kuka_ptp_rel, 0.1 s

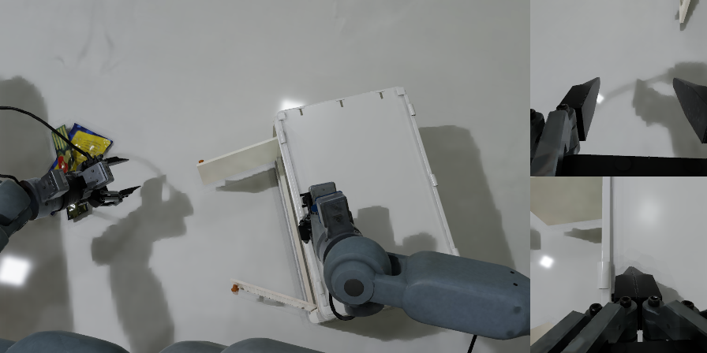R joints -4 53 -68 124 107 -20 68, 357 10 283, 43 24 -87, 48 -87 0, 0. L joints 71 -22 7 -73 -34 -19 28, 369 393 122, 51 -51 -69, -77 -63 -11, 60. Camera 109 40 1463, 23 6 -97, 24 -97 0

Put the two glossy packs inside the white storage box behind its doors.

L: PTP_REL {A1 3.08, A2 -0.26, A3 -0.89, A4 -0.84, A5 -3.07, A6 -0.46, A7 -4.89}
L: GRIP(70.9)
